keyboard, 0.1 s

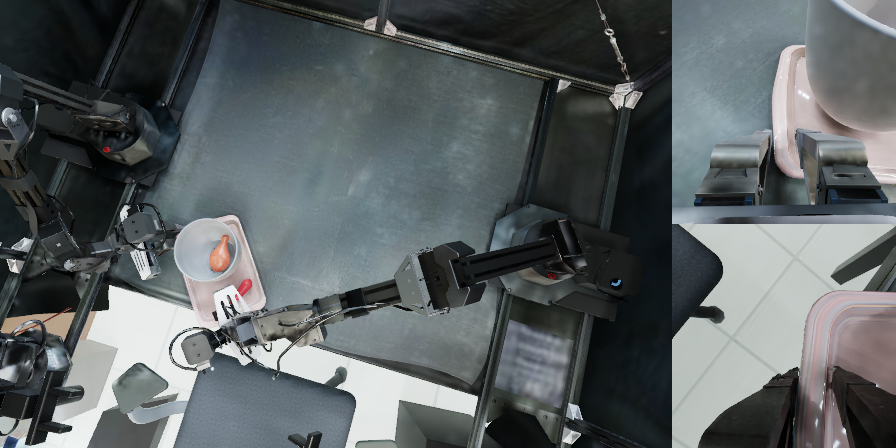R -241 948 -25, -55 83 1, -36 -24 90, 14. L -332 942 159, 71 65 28, 39 -3 -92, 19. Camera 960, 0 98 19, 100 0 0

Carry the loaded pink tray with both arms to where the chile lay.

R> a3 r19 w2 j1 x14 L> r17 s3 k1 q1 x19
